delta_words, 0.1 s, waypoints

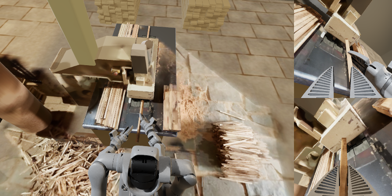R -21 1298 624, -33 42 85, 71 70 -7, 21. L -121 1262 485, 43 42 80, 76 -64 -8, 45. Camera 1426, 2 85 53, 100 -2 0

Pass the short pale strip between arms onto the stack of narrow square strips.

R left 19 up 5 away 6 tipaway 1 close 9 L right 5 down 5 tipnear 1 tipright 3 close 1
